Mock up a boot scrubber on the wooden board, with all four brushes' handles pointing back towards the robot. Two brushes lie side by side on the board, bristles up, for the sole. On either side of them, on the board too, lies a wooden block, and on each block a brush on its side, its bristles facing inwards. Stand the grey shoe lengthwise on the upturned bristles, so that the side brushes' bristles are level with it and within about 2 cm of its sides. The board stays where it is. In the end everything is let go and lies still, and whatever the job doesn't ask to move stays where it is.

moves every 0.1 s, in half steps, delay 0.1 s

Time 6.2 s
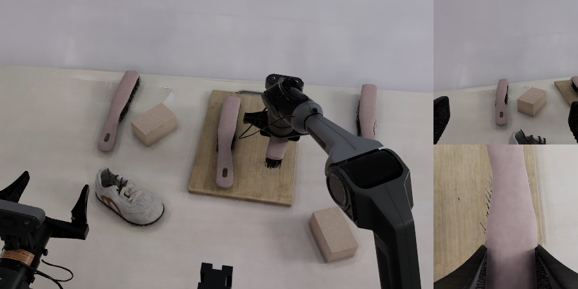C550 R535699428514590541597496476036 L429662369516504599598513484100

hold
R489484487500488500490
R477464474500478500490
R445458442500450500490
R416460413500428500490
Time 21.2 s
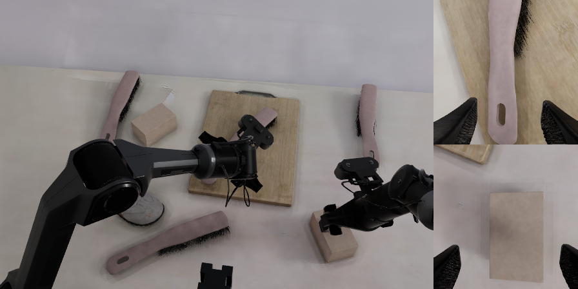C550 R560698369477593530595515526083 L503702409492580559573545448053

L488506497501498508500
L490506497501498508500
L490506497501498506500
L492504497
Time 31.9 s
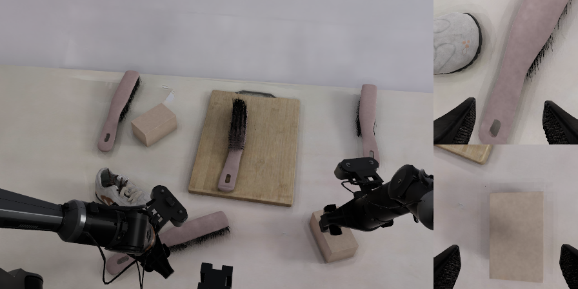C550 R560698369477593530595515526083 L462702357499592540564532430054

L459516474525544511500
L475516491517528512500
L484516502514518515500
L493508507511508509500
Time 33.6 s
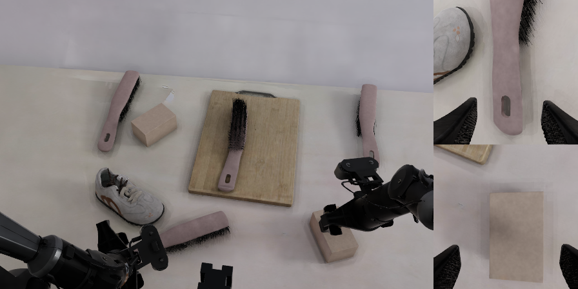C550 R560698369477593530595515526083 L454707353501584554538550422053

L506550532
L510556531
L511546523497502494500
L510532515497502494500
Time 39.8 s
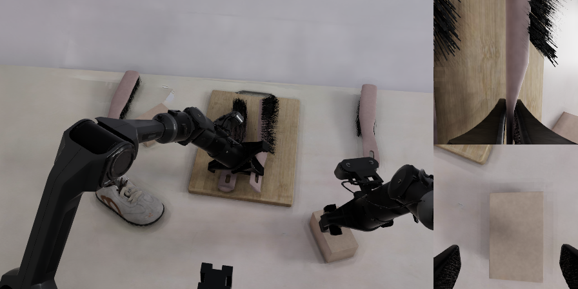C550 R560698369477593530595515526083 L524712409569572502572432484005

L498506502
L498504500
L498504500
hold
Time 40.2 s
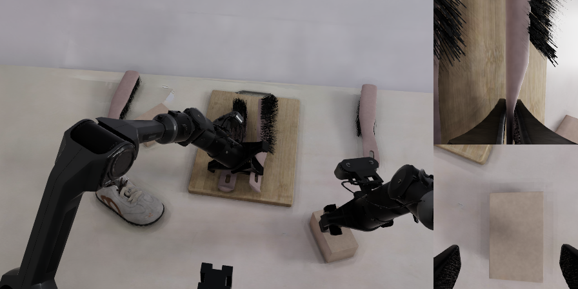C550 R560698369477593530595515526083 L524712410569572503572432484005

hold
hold
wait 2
R498526504 L498500498498502504496
R499552508500502500500 L496500498499504506496
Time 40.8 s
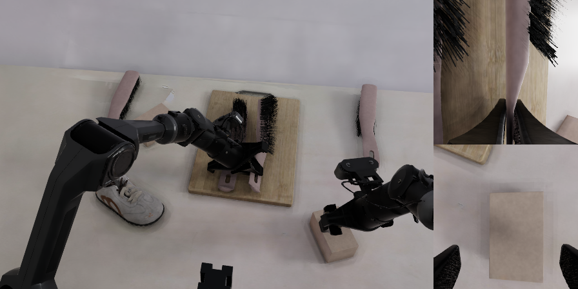C550 R560699369478593530596515526083 L523712410569573503572432484005

R495572511 L496500498499504506496
R491578513 L498498500498504504496
R491560511 L500494498498504502528
R493542509 L502494498498504502528
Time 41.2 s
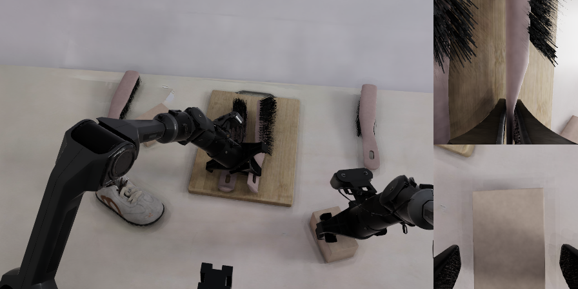C550 R560711370478593530596515524083 L522713410567575502574435484013

R494520505504498500493 L502488500500502500537
R496510502502498500493 L500486498500502502521
R496504498500498500460 L496486498500502502515
R496502498500498500460 L494488499500502504507
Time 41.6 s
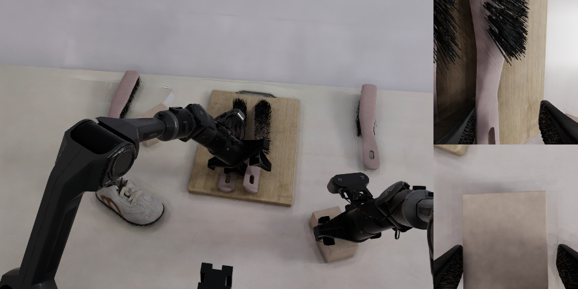C550 R560713371478592531596515524070 L524711410567574502573434484051

R496502498500500500460 L494484499500502502510
R496500498500498500460 L494482499500500502507
R496492498500500500460 L486464498
R498484498 L475444497
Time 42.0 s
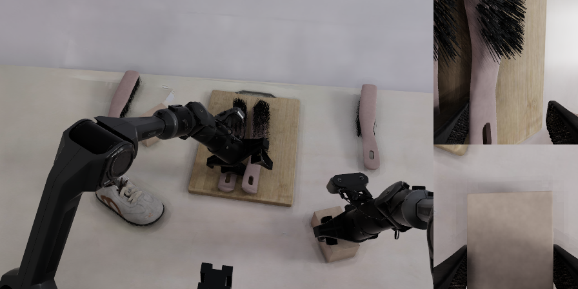C550 R560713371478593531596515524064 L522709410566575502574435483062

R496466498 L457430509505506506500
R498450500 L440426521511510509500
R496436504 L406440545520518520506
R497428512 L378452564531522527506
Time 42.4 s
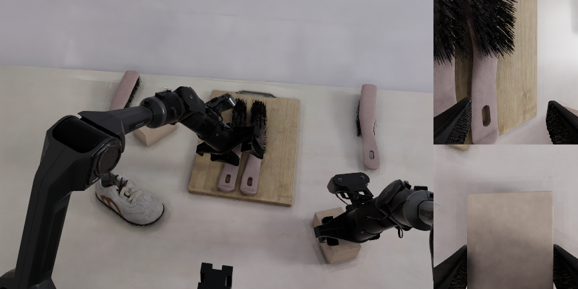C550 R560709369479593529596515524064 L514699414563578502576439477065

R497444512 L359464574540528532508
R499462512 L352474577544534537505
R499476510 L352476579547536539507
R499478512506498501490 L354476579547538541505
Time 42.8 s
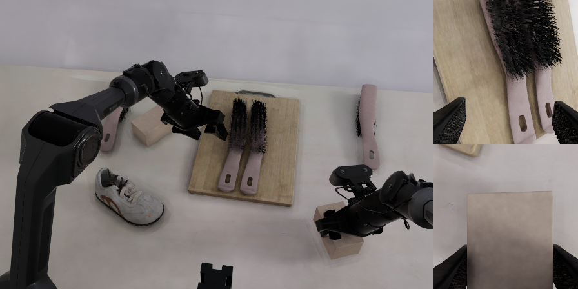C550 R559705369478594528596515524064 L492697425551586510580458457073

R500478514506498501490 L354478579545536539508
R500478514506498499490 L354480581544534537506
R499482512506500499490 L375490570535528528500
R501490508 L396498562529522523500
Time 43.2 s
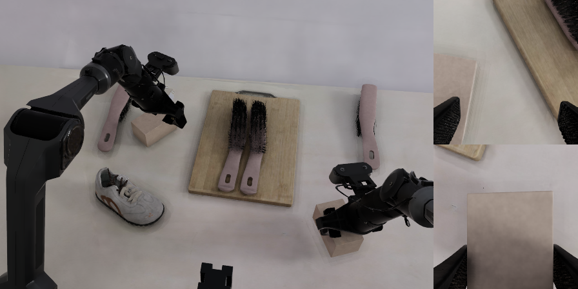C550 R559703370478593530596515525064 L465695439535591523574489433082

R500496504 L437510547520514516500
L464526534513510511500
L486522520507506507500
L495512511504504504500
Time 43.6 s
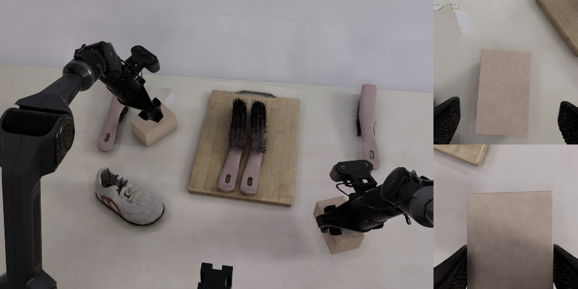C550 R559702371478593530596515525064 L457698445531591528569499428082

L499502506
L499500506
L499500506
L499500506
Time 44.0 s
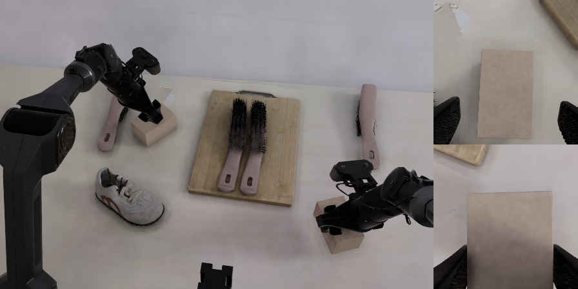C550 R559702371478593530596514525064 L457698445531591528569499427082

L498500504
L500500504
hold
hold
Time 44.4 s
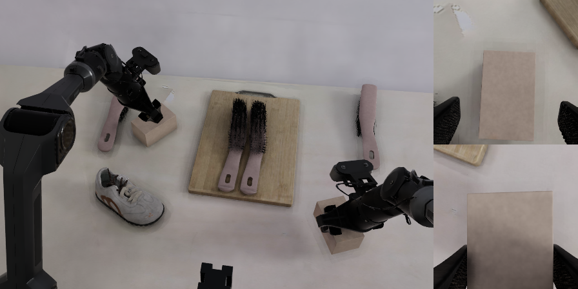C550 R559702371478593530596514525064 L456698446530591529569500427082

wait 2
R496484515500502500490
R489466531500506500490
R476462573500512502490
R465472605500518502490
R460490625498526502490
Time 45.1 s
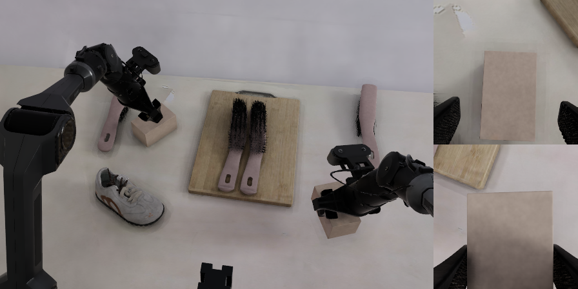C550 R556696382480592534597514520064 L456698446530591529569500427082

R458502629496530500490
R458508631496532500490
R460508631496532500490
R460510631498530500490
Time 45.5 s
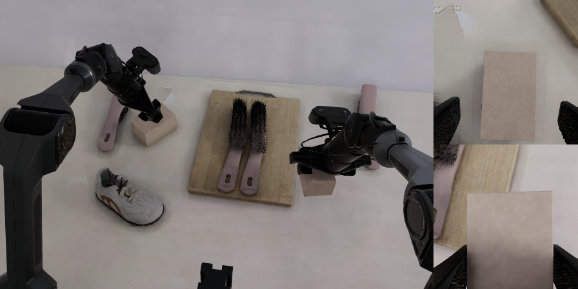C550 R550695402485592536599514506064 L456698446530591529569500427082

R460512629498528500490
R464520613498524500490
R469526596498520500490
R474538569496514500490
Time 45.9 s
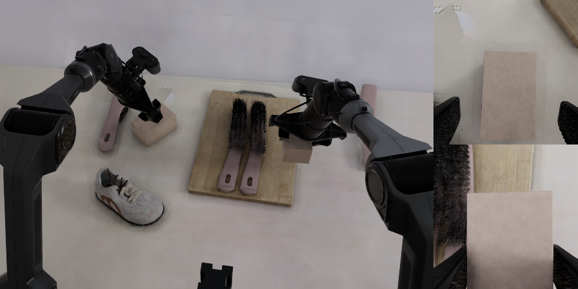C550 R542697426490592538598515489064 L456698446530591529569500427082

R477546549496512500490
R483548526498506498490
R487548511
R491538505
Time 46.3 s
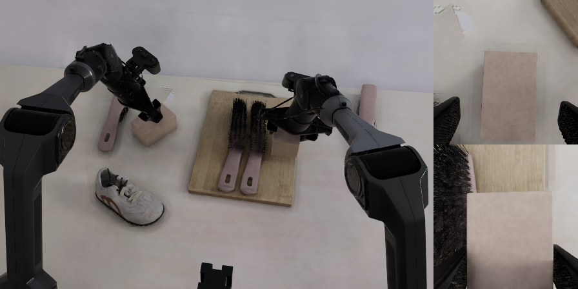C550 R539705431493593536598514484064 L456698446530591529569500427082

R493530507
R497524506
R498522502
R500518500
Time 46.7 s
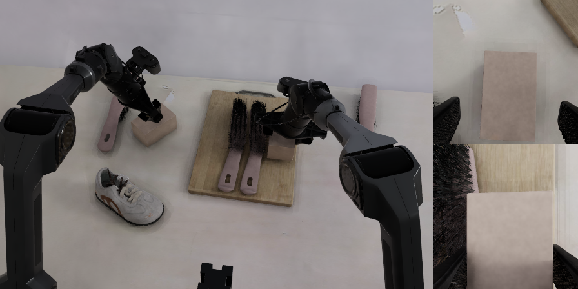C550 R537707432492592537598514485064 L456698446530591529569500427082

R502516500
R502514500
R502512500
R502512500
R502512500
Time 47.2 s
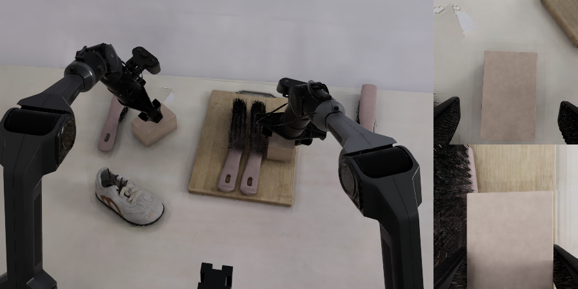C550 R537708432492592538598514485064 L456698446530591529569500427082

R502510500
R500508498
R500502500
hold
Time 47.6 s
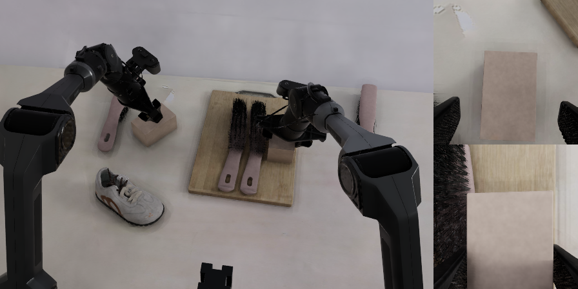C550 R537709432493592537598514485064 L456698446530591529569500427082

hold
hold
R500498500500500500514 L502524502
R500498500500500500512 L507548505
R498498500500500500509 L509570509
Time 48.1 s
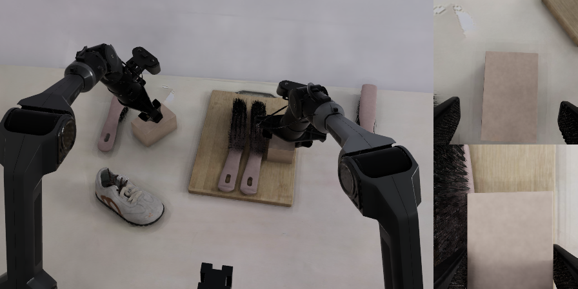C550 R537709432493592538598514485074 L456700447530591530569502428082

L513582507
R500488500 L514566502
R502476498 L514546498
R502458496 L510524497500500498492
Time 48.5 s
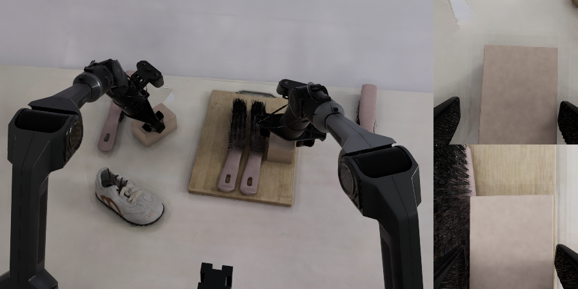C550 R537708433493592538598514485074 L457711449529591530569502428082

R501444492 L509512495500500498492
R513432472500498498500 L508506495498500498460
R525428451502494496500 L507504493498502498460
R547438414503490494505 L505504493498500498460
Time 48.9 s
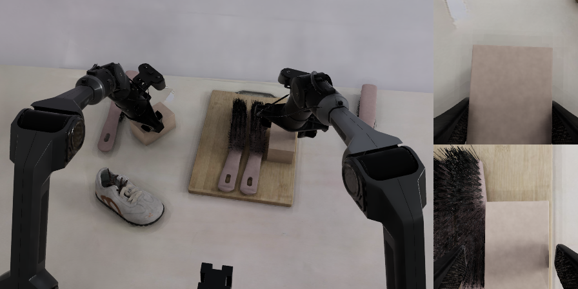C550 R537696431492591541598515486074 L457713449529591530569502428060

R566452388505486489505 L505504493498500498460
R578464370511482487508 L505496493498500498460
R582466366515478486506 L505486493
R581466364519476486507 L503470494
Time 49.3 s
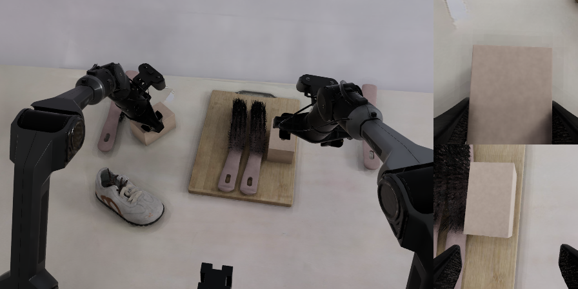C550 R549687411494589545600509496084 L457713449529591530569502428060

R581466362519476486505 L503452492
R579466362519478486508 L503436494
R577468361517478486506 L502422500
R567474380513482490500 L501430508506500499490
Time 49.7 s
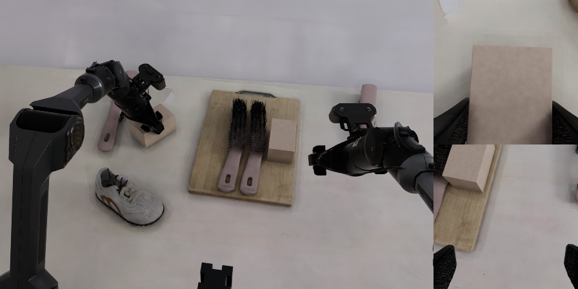C550 R561680390494584553600502508092 L458711446530592526568498427060

R555480397507486493500 L501442512508500499490
R535492422502490496500 L499456510508500499490
R521500439498492498500 L499464508508498499490
R510508461494496501500 L499466508508498499490
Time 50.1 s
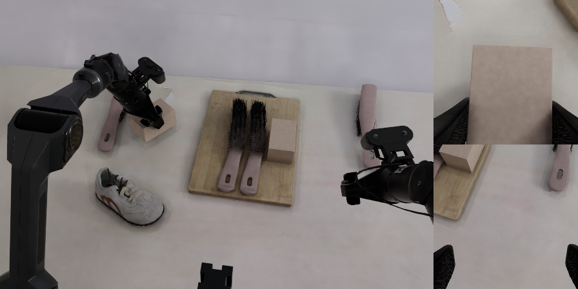C550 R571674375494580560599496516093 L458707447530592526568498427060

R501512476494498503500 L499466508508498499490
R496514484494500503500 L499472508
R496514486494500503500 L499482506
R497514488494500503500 L498492504
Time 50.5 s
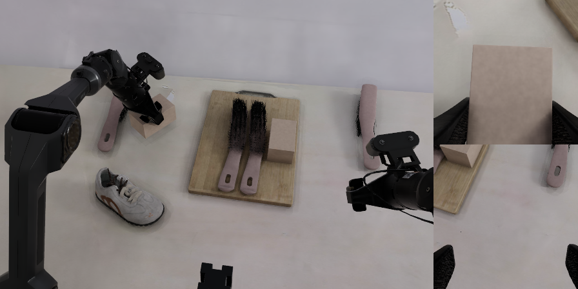C550 R571674373494580560599496516093 L458703447530591528569500427060

R497514488494498503500 L498496504
R497512490494500503500 L498496504
R497508494 L500496504
R500504498
